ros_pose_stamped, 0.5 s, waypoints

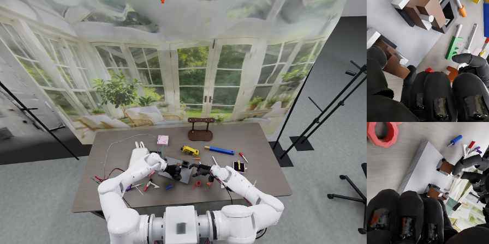R 381 -96 98, -37 88 -31, -85 -18 50, 73, tips -46 -106 209, -32 -197 207, -10 -118 108, 4 -116 106, 15 -113 97. L 403 29 73, 25 -9 -96, -36 -93 -1, 37, tips -22 133 200, -8 169 189, -8 128 111, 4 125 96, 20 119 86. Camera -103 -8 1268, 65 -3 -76, -5 -100 -1
right_pose: {position: {x: 0.3807, y: -0.0958, z: 0.0976}, orientation: {x: -0.526, y: 0.614, z: 0.560, w: 0.181}}
right_gripper: {position: 0.0730}
right_thumb: {thumb_x: -0.0460, thumb_y: -0.1061, thumb_z: 0.2093}
right_index: {index_x: -0.0321, index_y: -0.1967, index_z: 0.2065}
right_middle: {middle_x: -0.0097, middle_y: -0.1176, middle_z: 0.1080}
right_ring: {ring_x: 0.0042, ring_y: -0.1155, ring_z: 0.1065}
right_little: {little_x: 0.0151, little_y: -0.1127, little_z: 0.0965}
left_pose: {position: {x: 0.4029, y: 0.0288, z: 0.0727}, orientation: {x: 0.974, y: -0.182, z: 0.131, w: 0.020}}
left_gripper: {position: 0.0374}
left_thumb: {thumb_x: -0.0220, thumb_y: 0.1332, thumb_z: 0.1999}
left_index: {index_x: -0.0077, index_y: 0.1690, index_z: 0.1894}
left_middle: {middle_x: -0.0080, middle_y: 0.1285, middle_z: 0.1112}
left_ring: {ring_x: 0.0043, ring_y: 0.1249, ring_z: 0.0963}
left_little: {little_x: 0.0203, little_y: 0.1187, little_z: 0.0862}

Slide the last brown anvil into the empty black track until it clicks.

right_pose: {position: {x: 0.3807, y: -0.0957, z: 0.0977}, orientation: {x: -0.525, y: 0.614, z: 0.561, w: 0.182}}
right_gripper: {position: 0.0752}
right_thumb: {thumb_x: -0.0454, thumb_y: -0.1065, thumb_z: 0.2093}
right_index: {index_x: -0.0316, index_y: -0.1962, index_z: 0.2066}
right_little: {little_x: 0.0151, little_y: -0.1128, little_z: 0.0964}
left_pose: {position: {x: 0.4060, y: 0.0363, z: 0.0722}, orientation: {x: 0.975, y: -0.180, z: 0.131, w: 0.018}}
left_gripper: {position: 0.0000}
left_thumb: {thumb_x: -0.0224, thumb_y: 0.1336, thumb_z: 0.1998}
left_index: {index_x: -0.0078, index_y: 0.1691, index_z: 0.1895}
left_middle: {middle_x: -0.0080, middle_y: 0.1285, middle_z: 0.1111}
